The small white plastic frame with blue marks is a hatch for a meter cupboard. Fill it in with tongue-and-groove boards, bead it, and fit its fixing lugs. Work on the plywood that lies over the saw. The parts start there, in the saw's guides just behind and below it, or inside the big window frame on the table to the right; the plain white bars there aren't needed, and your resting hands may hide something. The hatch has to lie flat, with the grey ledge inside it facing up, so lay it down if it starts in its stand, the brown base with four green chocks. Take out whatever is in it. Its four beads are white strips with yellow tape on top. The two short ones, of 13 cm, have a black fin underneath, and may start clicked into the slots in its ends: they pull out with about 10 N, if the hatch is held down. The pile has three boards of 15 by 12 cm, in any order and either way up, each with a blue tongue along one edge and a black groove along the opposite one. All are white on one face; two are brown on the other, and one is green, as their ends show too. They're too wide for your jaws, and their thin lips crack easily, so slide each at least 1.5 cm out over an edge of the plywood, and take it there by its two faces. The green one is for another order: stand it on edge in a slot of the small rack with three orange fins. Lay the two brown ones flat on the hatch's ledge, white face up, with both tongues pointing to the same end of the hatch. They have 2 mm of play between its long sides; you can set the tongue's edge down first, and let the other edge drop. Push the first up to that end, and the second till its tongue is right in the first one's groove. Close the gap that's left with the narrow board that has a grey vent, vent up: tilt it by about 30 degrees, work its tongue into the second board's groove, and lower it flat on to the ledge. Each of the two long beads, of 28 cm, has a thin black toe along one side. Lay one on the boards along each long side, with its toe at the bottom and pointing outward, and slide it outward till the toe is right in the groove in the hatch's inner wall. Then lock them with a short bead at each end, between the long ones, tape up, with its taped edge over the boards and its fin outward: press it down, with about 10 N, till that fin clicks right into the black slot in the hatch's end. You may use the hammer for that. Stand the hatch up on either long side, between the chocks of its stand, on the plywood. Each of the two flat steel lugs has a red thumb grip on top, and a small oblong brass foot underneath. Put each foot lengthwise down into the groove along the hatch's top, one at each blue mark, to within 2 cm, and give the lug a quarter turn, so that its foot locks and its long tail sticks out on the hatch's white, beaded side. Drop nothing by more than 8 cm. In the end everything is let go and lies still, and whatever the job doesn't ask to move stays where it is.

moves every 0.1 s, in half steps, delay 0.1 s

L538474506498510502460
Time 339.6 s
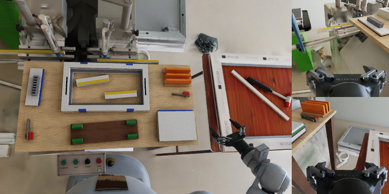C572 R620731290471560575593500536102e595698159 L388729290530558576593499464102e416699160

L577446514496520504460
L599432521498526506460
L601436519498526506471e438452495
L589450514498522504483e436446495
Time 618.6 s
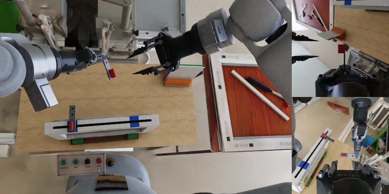C572 R513635307428569492461470587039e616578239 L498646317558569543428568489004e390576222

R492508500494504500500
R492508500492504500500
R494508498
R498506498
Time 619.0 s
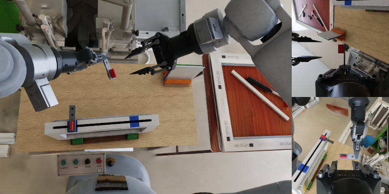C572 R512636307427568491464473589039e616578240 L498645317558569543427568489004e390576222

hold
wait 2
R484516497
R472528495
R471534489498498500500
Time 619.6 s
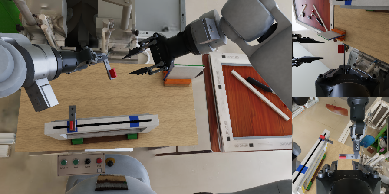C572 R510638308427568491464474590039e615578241 L498645317558569543427568489004e390576222

R476526491
R480520493
R486512495e502508510
R488510495e504508510
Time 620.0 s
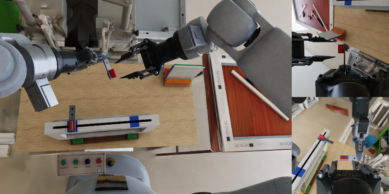C572 R505643307427568490464475590039e613578244 L498645317558569543427568489004e390576222

R488508497
R490508496
R490508496
R490508496
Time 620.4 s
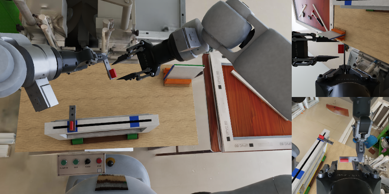C572 R503644306427567490464474590039e613579245 L498645317558569543427568489004e390576222

R490508496
R492508496
R494506496500498502461
R498502498500498502461
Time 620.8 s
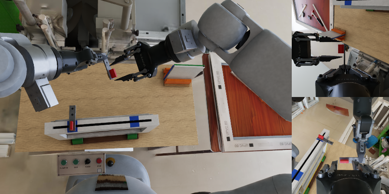C572 R502645306427567490464474590033e613578246 L498645317558569543427568489004e390576222

R500500498500500500473
R500500500500500500477
R500500500500500500477
R500500500500500500477
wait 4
L500500500500502498518
L500500500500502498518
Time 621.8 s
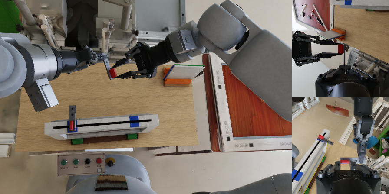C572 R502646306427567489464474590024e613579246 L498645317558569543427568489004e390576222

L500502502500500500514
L498504502
hold
hold
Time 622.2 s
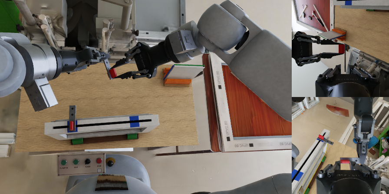C572 R502646306427567489464474590024e613579246 L498645317559569543428568490020e389576222

hold
L481482487
L465460474
L459444470
L457448470e456548460
L475468483e469534481
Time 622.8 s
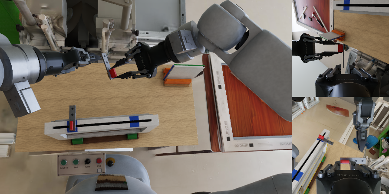C572 R502646306427567489464474590024e613579246 L493639313558569542427568490020e385580215

L496486496
hold
hold
R505506488508486492490 L475504485
R513514475515474485490 L451510470
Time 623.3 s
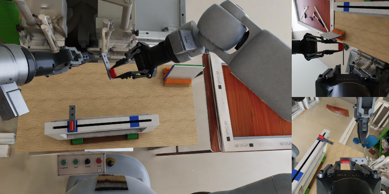C572 R502646305428568489462474589024e613578246 L488635310558569543427568490020e380587213

R515514473517470483490 L442516463
R517514471515472483490 L442518463e439614487
R515512473515472481490 L469512477e462578500
R515514471515470481490e488494507 L498502490
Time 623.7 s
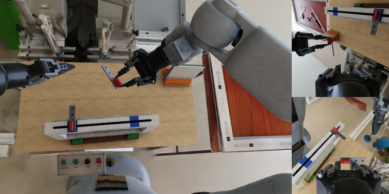C572 R506649300440578483441470575024e610576246 L477638304558569543427568489020e371602209

R513514471515470481490e490496506 L502500496
R513514471515470483490
R515516469515470483490
R514516467515470481490
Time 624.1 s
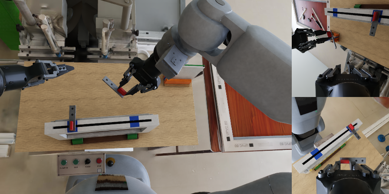C572 R509652294454587481423472557024e607574247 L477638304559569543428568490020e369605209

R514516467515470481490
R515516469515470481490
R517516469515470481490
R516516467515470481490
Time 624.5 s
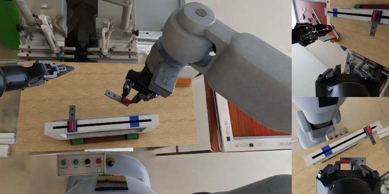C572 R513656288470594484409478535024e604571245 L477638304559569543427568490020e369605209

R516516467515470481490
R517518469515470481490
R517516471513472483490
R513514473511476485490
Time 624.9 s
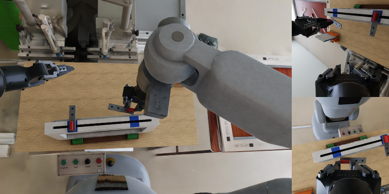C572 R516659283486598490402487513024e601568242 L477638304559569543427568490020e369605209

R511510479509482488490
R505506488506490494490
R506506490504490494490
R506506490504490494490
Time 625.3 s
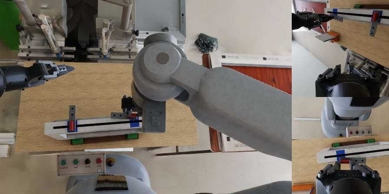C572 R518660280493600494400493502024e599567241 L477638304559569543427568490020e369605209

R506506490506490494490
R508506492506490494490
R506506490504490494490
R506506490504492494490
